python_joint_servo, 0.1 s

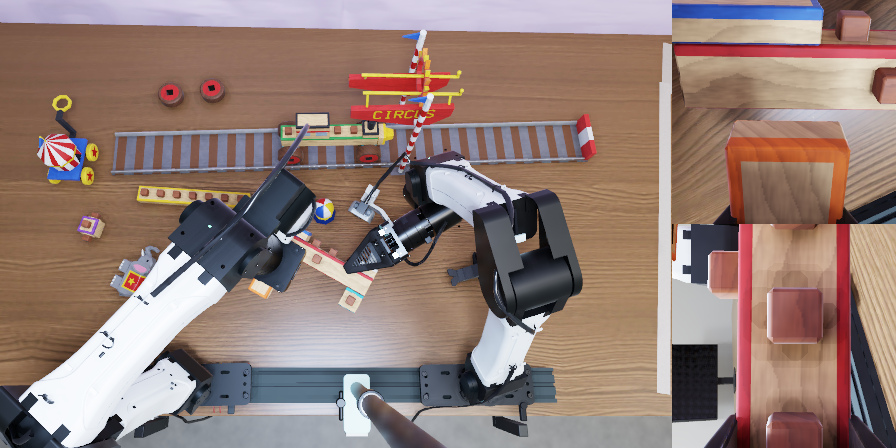R joints 16 116 65 -83 -72 -52, 192 -25 143, -48 85 -22, 21 -13 -97, 31. L joints -40 77 73 -77 0 -10, 189 95 212, 13 -11 -99, -48 -87 4, 31. Camera 40 21 912, 28 -2 -96, 0 -100 2
right.servo_j([0.280, 2.018, 1.130, -1.453, -1.258, -0.915])
right.gripper.move(0.031)
left.servo_j([-0.701, 1.339, 1.270, -1.345, 0.007, -0.178])
left.gripper.move(0.031)

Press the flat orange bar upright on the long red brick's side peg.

right.gripper.move(0.000)
left.servo_j([-0.779, 1.394, 1.374, -1.346, -0.046, -0.278])
left.gripper.move(0.000)
